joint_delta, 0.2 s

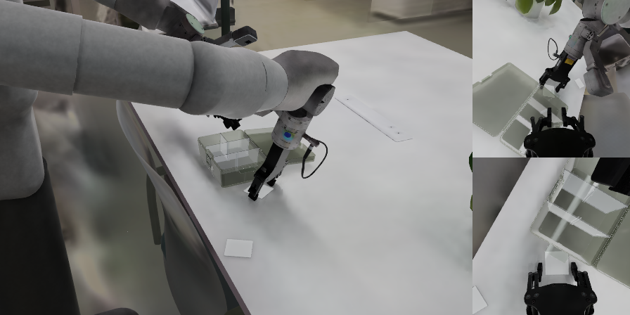R joints 74 7 -103 -40 21 -5 68, 480 -33 16, -18 30 -94, 86 51 0, 58. L joints -80 51 110 -81 -92 19 -39, 458 90 113, 13 -84 -53, -74 -44 51, 20. Camera 82 -830 613, 34 79 -51, 92 -39 0

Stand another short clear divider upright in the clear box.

R496497498505498497497495 L500500500500500500500501
